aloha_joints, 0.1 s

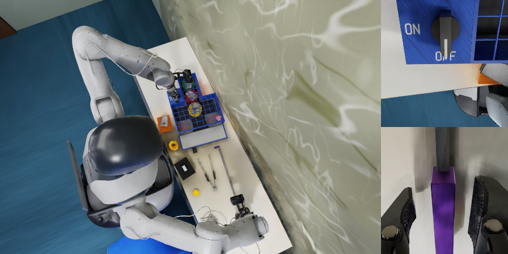R joints 38 -61 -93 -72 -33 -43 -18, 451 -420 15, 1 14 -99, 100 -4 0, 44. L joints 88 49 -86 -130 -53 17 -37, 325 315 181, 21 -2 -98, -6 -100 1, 119. Camera 227 -186 1360, 9 23 -97, 94 -33 1
[1.534, 0.853, -1.496, -2.269, -0.923, 0.305, -0.641, 0.99, 0.655, -1.059, -1.625, -1.249, -0.580, -0.745, -0.321, 0.37]

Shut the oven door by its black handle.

[1.531, 0.856, -1.494, -2.269, -0.919, 0.295, -0.643, 0.95, 0.675, -1.062, -1.630, -1.260, -0.580, -0.754, -0.319, 0.37]
